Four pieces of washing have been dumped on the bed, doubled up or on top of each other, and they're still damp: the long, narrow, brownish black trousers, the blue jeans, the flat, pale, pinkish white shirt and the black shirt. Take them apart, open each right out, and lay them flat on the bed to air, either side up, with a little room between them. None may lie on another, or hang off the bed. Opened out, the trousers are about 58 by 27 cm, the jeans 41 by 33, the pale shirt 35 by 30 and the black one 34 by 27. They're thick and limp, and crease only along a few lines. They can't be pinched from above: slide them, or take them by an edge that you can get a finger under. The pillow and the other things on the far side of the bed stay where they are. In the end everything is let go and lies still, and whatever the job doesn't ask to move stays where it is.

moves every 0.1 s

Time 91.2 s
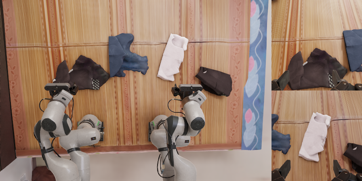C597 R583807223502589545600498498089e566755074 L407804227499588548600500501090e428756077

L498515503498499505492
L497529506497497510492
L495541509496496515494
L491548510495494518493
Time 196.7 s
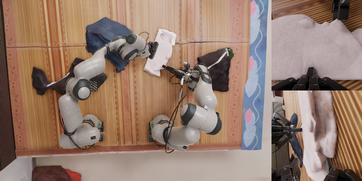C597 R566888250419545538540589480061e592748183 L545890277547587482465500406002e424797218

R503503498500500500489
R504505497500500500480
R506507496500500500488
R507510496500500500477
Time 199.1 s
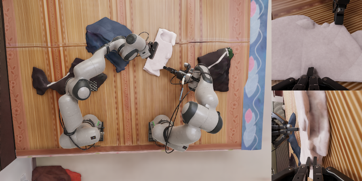C597 R568890249419544538540590480010e594750184 L545890276547586482465500406003e423796218

L485474501500497502508
L477463502500495503505
L479469501500496504500
R499494501498500495500 L473469499500496505508
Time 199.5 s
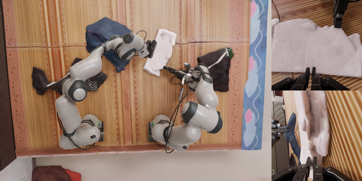C597 R568890249419544538540590480010e594749184 L541881278547587484469499405011e419792217

R497487502496500490500 L470470497500496505508
R496481502494500486500 L467467495500495505506
R495481500495501488500 L473475496500497504500
R493477497494501487500 L470474495500496504508
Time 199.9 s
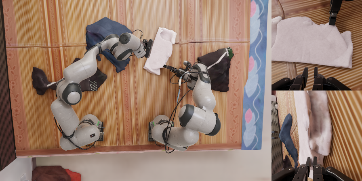C597 R568888251424554536549584478010e589745181 L533873278545588486473499404018e413784215

R492475494494501486500 L468474494499496503508
R492473492493500485500 L464470493499495503506
R492477492494500488500 L471476494499496503500
R493476492495500488500 L468476493499495503507
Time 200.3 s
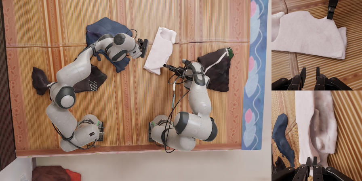C597 R568883252431565533559576473010e582739175 L524866278543590489477499403026e406778211

R493476492494500487500 L467476492499495503507
R494475492494499485500 L463473491498494503508
R494478492495499489500 L470478493498496502500
R494477493496499488500 L467477493499495503508
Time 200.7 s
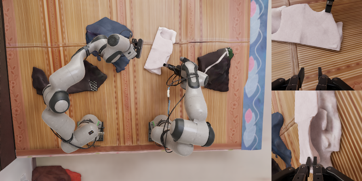C597 R567879253439574528568567471010e576735169 L514860278541591491482498402033e399772206

R495478493495499487500 L466477493499495503508
R496478493494499485500 L462475492499494503508
R495481493496499489500 L470479493499496502500
R495480494496499488495 L467479493499495502508
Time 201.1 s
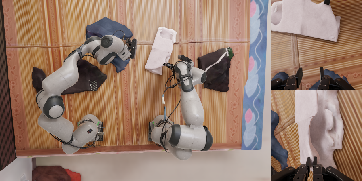C597 R567874254448582523576557469010e573733163 L504855277539592492486498401042e393766201

R497481493496499487491 L465479492499495502508
R498480494495498485491 L461477492499494502506
R496483493497499489491 L470481494499496502500
R496483494497499488491 L468481494499495502507
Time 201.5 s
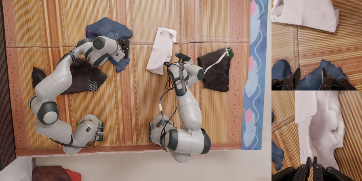C597 R566870255457589518583546469010e570731159 L493851275537593494491497400049e387762194

R497484494497499487491 L467480493499495502507
R498483495496498485491 L462478493499494502507
R497485495498499488491 L470481495500496502500
R497485497498498488491 L467481495500495502500
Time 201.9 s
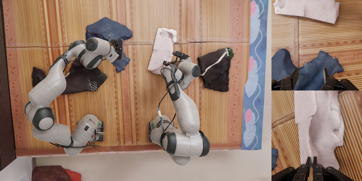C597 R566867255468594513589534470010e569730156 L482846274535594495496497400057e383758188

R498485497498498487491 L466481493500495502500
R498485498497498485491 L462479492499495502500
R497487499498499489491 L470482495500496501500
R495487501498498489491 L469482495500495501500
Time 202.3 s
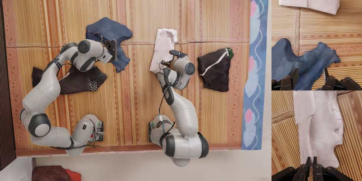C597 R566864255480598509593522471010e567730154 L471843272532595497501497400057e378755180

R496487501498498488491 L467483495500495501500
R496487501497497486491 L462481493499495502500
R495488499498498489491 L471483496500496501500
R494488498497498489491 L470483496500496501500
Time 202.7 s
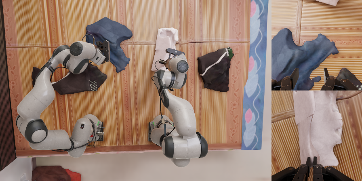C597 R566863257492599507596510474010e566730154 L460840271530595499506497400057e374753173

R495488497496498488491 L468483495500496501500
R495488497495498486491 L463482494500495501500
R495489497496499489491 L471484497500496500500
R494491498496499488491 L469484497501496500500
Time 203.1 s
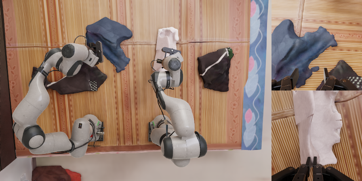C597 R564860257503600505597498476010e565730154 L449837269528596500511496401057e371752166

R494492498496498487491 L467484496501496501500
R493493499496498485491 L462483495501496501500
R494494499496499488491 L471485497
R492496500496499488491 L468485497501497501500
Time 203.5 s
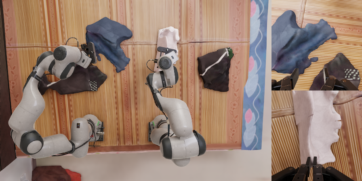C597 R562859257515599503597485479010e564730155 L438834266525597500517496401057e369751159

R492497500496499486491 L466486497501498501500
R491497500496499484491 L460484496502497501500
R492498500496499487491 L469486499
R490498501496500487491 L468486498502499500500
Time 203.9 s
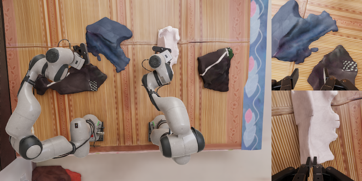C597 R560858257528596501594473481010e563731158 L427832264522598501523496403057e367751153

R490499501496500486491 L467486497502499500500
R488499502496500484491 L461485496502499500500
R490500501497500487491 L470486499503500499500
R488501502497500487491 L468486498503500499500
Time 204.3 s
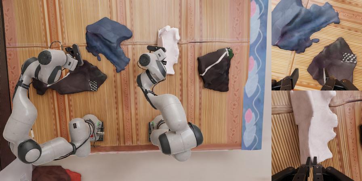C597 R556859258539592499590461483010e561732162 L416831262519598502527496404057e366751147

R487502502497500485491 L466487497503499499500
R486502502497500484491 L464487496503499500500
R487501502497500487491 L470488497503500499500
R488502502497500488491 L474488498503501498500
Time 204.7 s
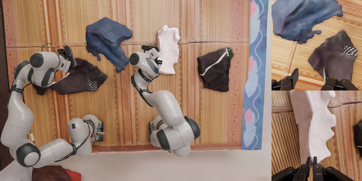C597 R553860258550586497585450484010e559735168 L405830260516599503532497405057e364752142

R490501503497501489491 L478489499503501498500
R492501502498501490491 L481490500503502499500
R492501502498501491491 L483490501503502499500
R494500501498500492491 L486490501503502499500
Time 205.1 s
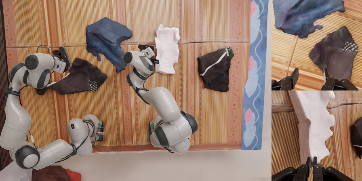C597 R550860259556583496581444484010e557737173 L399829258515599503534498406057e363753139

R495499501498500493491 L489490502503503498500
R496499500498500493491 L490490502503503498500
R496498500498500494491 L491490503503503498500
R497498499499500494491 L491490503503503498500
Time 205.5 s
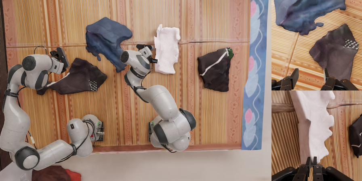C597 R549861260560580495579440485010e556739176 L395829257515599504536498407057e362753137

R497498499499500494491 L491490503503503498500
R498497499499500495491 L494490504503504498500
R499497498499500495491 L496491504503504498500
R500496498499501496491 L499491505503504498500
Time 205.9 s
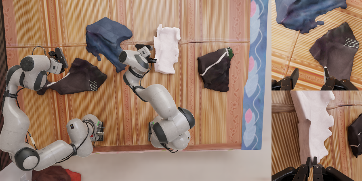C597 R548862260562579495577438485010e555740177 L394829257514599504537498407057e362754136

R500496498499501497491 L500491505502504498500
R500496498499500497491 L500491505502504498500
R500497498 L500491506503504498500
R500498498 L500492506502503498500
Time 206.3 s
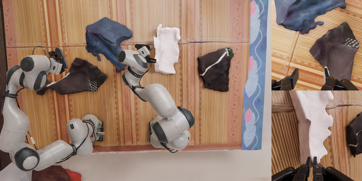C597 R548861260563577495576437485010e555740178 L394828257515599504535499406057e362754136

R500499498 L499493505502502498500
L498495504
L500497503
L501498501
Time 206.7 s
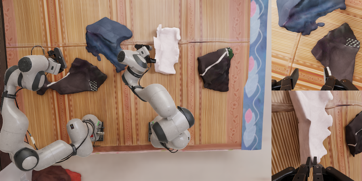C597 R548861259564577495575436486010e554740178 L393826258516599506533500406057e361755135

L502500500
hold
hold
hold
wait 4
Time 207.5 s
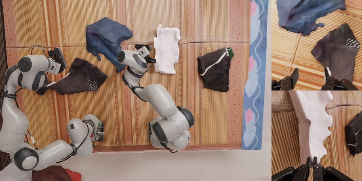C597 R548861259564577495575436486010e554740178 L394826258516598506533500406057e361755136

hold
hold
hold
R502500499500500500514
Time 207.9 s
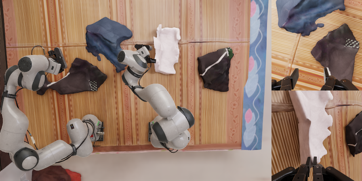C597 R548861259564577495575436486010e554740178 L394826258517598506533500406057e361755136

R504501499500500500508
R506504499500500500524
R507507498500500500514
R507511498500500500529
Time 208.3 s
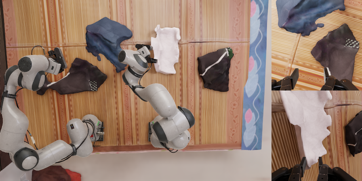C597 R549861259564577494575436485032e555741178 L394826258517598506533500406057e361755136

R506516497500500500518
R496527499500499500539
R485536502500499501532
R476544504500499501529
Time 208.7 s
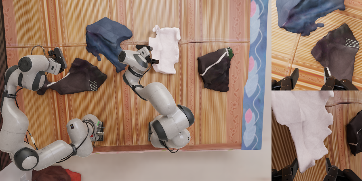C597 R549866258565576493575435485065e554742181 L394826258517598506533500406057e361755136

R469549506501499501520
R474539508501499501510
R475538510
R479535511
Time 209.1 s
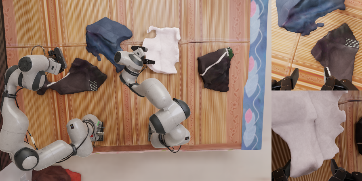C597 R542876258565576493575435486080e551748187 L394827258516599505533500406057e361755136

R481532511
R483531511
R485528510
R488525510
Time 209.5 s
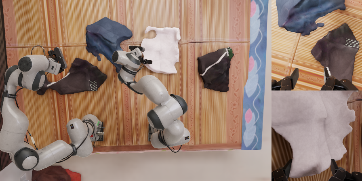C597 R538883259565576493575435486080e549753192 L394827258516599505533500406057e361754136

R489522509
R492517509
R493515509
R493514508
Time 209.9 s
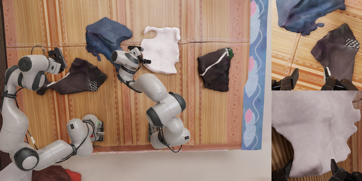C597 R536887259564576492575435486080e548755194 L394827258516599505533500406057e361754136

R493515508
R493516508
R493516508
R494513507
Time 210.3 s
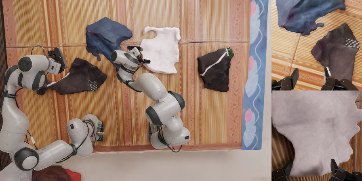C597 R535889259564576492575435486080e547757195 L394827258516599505533500406057e361754136

R495511507
R496508507
R497507507
R497506507
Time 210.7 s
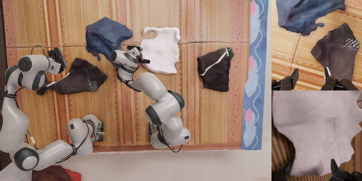C597 R535890260564576492575435485080e547757196 L394827258516599505533500406057e361754136

R497506507
R498506505
R498504503
R499502502
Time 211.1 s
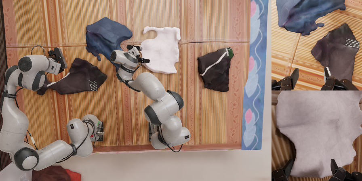C597 R534891261564577494575436485080e546758196 L394827258516599505533500406057e361754136

hold
hold
hold
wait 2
R495500500
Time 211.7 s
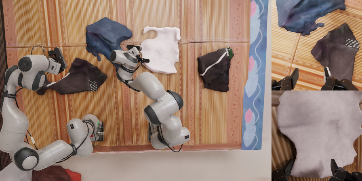C597 R534891261564577494575436485080e546758196 L394827258516599505533500406057e361754136

R490499500
R484496501
R480492501
R479483500
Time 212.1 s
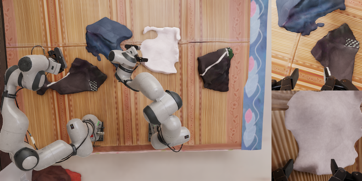C597 R530890263563577497576437485080e544759195 L394827258516599505533500406057e361754136

R479475497
R478462495497502499500
R477451493496502500500
R476437491496502500500
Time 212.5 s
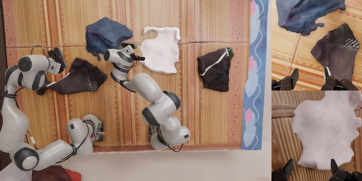C597 R524882266564577498575436484080e542757194 L394827258516599505533500406057e361754136

R476428491496502500500
R477422490495501500500
R477421489495501501500
R477422489495501501500
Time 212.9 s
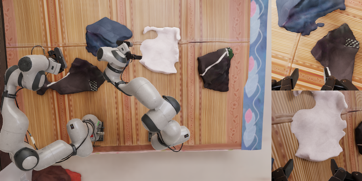C597 R518863267565576498575436483080e541753189 L394827258516599505533500406057e361754136

R477423489494501501500
R484446488494501501500
R490469487494501501500
R496489487494501501500
